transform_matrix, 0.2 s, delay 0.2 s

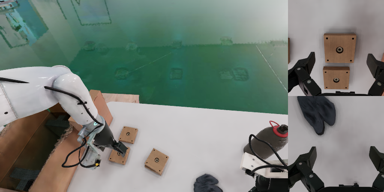R 399 -206 69, 14 35 -93, 95 -31 3, 94. L 396 288 82, -1 0 -100, 4 100 0, 94. Camera 215 31 712, 61 24 -75, 24 -96 -12
right matrix: 0.275 0.951 0.140 0.399 0.885 -0.307 0.349 -0.206 0.375 0.028 -0.926 0.069; gripper: 0.094
left matrix: -0.999 0.044 -0.012 0.396 0.044 0.999 -0.002 0.288 0.012 -0.002 -1.000 0.082; gripper: 0.094

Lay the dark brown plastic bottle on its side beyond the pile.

right matrix: 0.409 0.850 0.333 0.414 0.713 -0.525 0.464 -0.259 0.569 0.048 -0.821 0.092; gripper: 0.095
left matrix: -0.999 0.040 -0.013 0.396 0.040 0.999 0.001 0.290 0.013 0.001 -1.000 0.082; gripper: 0.095
